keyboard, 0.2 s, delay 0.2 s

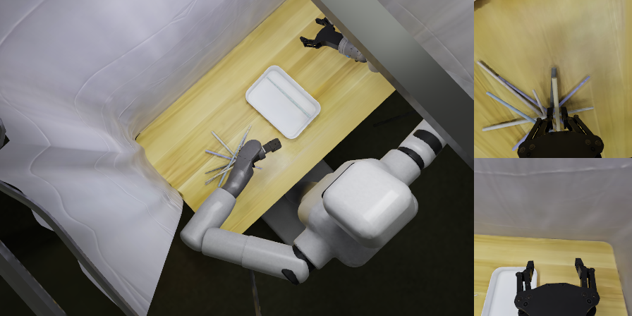R 249 1125 470, -61 58 54, 65 -2 76, 72. L 43 1412 53, -3 100 -2, 47 0 -89, 15. Camera 1457, 0 100 4, 100 0 0

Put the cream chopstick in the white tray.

L> a1 f2 x4
